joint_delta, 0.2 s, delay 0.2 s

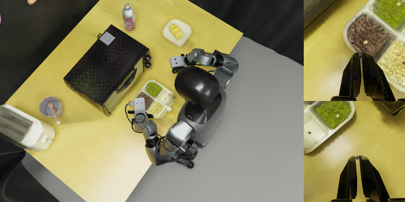R joints -12 -46 -1 -51 11 79 52, 212 -146 75, 37 43 -82, 76 -65 0, 5. L joints -14 36 -7 -47 -3 80 -45, 229 103 49, 42 -50 -75, -75 -66 2, 4. Camera -13 325 1232, 18 -23 -96, -79 -62 0

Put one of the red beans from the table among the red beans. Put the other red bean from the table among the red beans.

R454501535498515532488495 L464463427522515503542496
